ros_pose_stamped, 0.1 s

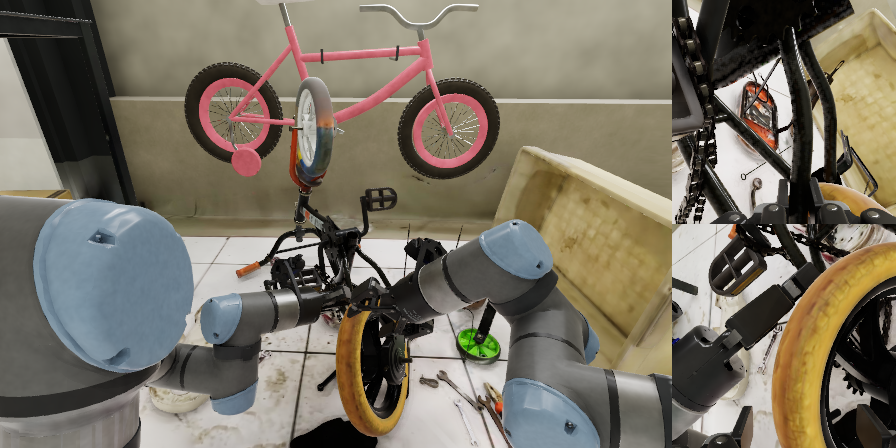R 336 -145 263, 47 49 -74, -17 -77 -61, 72. L 471 -143 209, 46 -82 -35, -43 -55 71, 17. Camera -127 -11 705, 88 -15 -45, -17 -99 0
right_pose: {position: {x: 0.3359, y: -0.1451, z: 0.2627}, orientation: {x: -0.919, y: 0.158, z: -0.202, w: 0.299}}
right_gripper: {position: 0.0718}
left_pose: {position: {x: 0.4714, y: -0.1432, z: 0.2088}, orientation: {x: 0.817, y: -0.078, z: 0.328, w: 0.469}}
left_gripper: {position: 0.0166}

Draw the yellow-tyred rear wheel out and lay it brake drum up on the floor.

right_pose: {position: {x: 0.3430, y: -0.1374, z: 0.2518}, orientation: {x: -0.919, y: 0.158, z: -0.203, w: 0.299}}
left_pose: {position: {x: 0.4715, y: -0.1433, z: 0.2088}, orientation: {x: 0.816, y: -0.078, z: 0.328, w: 0.469}}
left_gripper: {position: 0.0004}
